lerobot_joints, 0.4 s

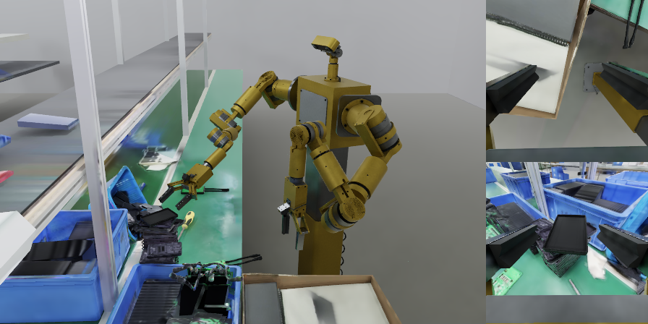R joints -37 92 41 -58 -3 43 45, 688 75 197, 80 43 -42, 46 -89 -2, 89. L joints 34 50 -63 -115 -77 135 -69, 352 475 184, 1 -2 -100, -1 -100 2, 91. Camera 944 1611 934, -33 -88 -34, -94 35 0
{"right_j1.pos": -37.2, "right_j2.pos": 91.6, "right_j3.pos": 41.0, "right_j4.pos": -57.7, "right_j5.pos": -3.1, "right_j6.pos": 42.8, "right_j7.pos": 44.6, "right_grip.pos": 98, "left_j1.pos": 34.0, "left_j2.pos": 49.5, "left_j3.pos": -63.4, "left_j4.pos": -114.8, "left_j5.pos": -77.4, "left_j6.pos": 134.6, "left_j7.pos": -69.5, "left_grip.pos": 100}

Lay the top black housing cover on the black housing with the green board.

{"right_j1.pos": -36.8, "right_j2.pos": 93.1, "right_j3.pos": 41.8, "right_j4.pos": -54.6, "right_j5.pos": -4.3, "right_j6.pos": 41.8, "right_j7.pos": 44.6, "right_grip.pos": 100, "left_j1.pos": 34.0, "left_j2.pos": 49.5, "left_j3.pos": -63.4, "left_j4.pos": -114.8, "left_j5.pos": -77.4, "left_j6.pos": 134.6, "left_j7.pos": -69.5, "left_grip.pos": 100}
